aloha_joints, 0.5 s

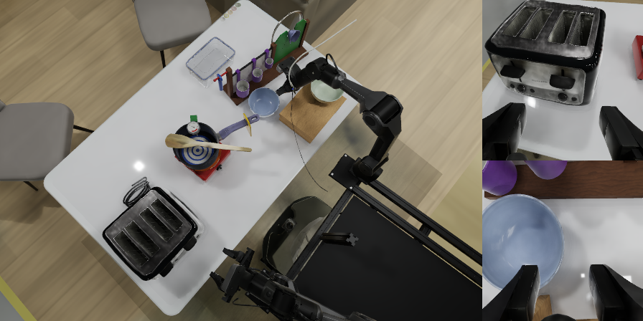R joints -9 106 -85 15 47 -2, 447 -319 117, 38 11 -92, -15 -97 -18, 38. L joints 16 36 -38 -3 42 4, 204 334 240, 82 21 -53, 20 -98 -9, 60. Camera 216 227 1154, 16 -19 -97, -77 -64 0
[0.283, 0.621, -0.660, -0.052, 0.731, 0.069, 0.70, -0.160, 1.849, -1.477, 0.263, 0.820, -0.035, 0.44]

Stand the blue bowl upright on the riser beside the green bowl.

[0.283, 0.621, -0.660, -0.052, 0.731, 0.069, 0.70, -0.149, 1.861, -1.477, 0.255, 0.813, 0.030, 0.44]
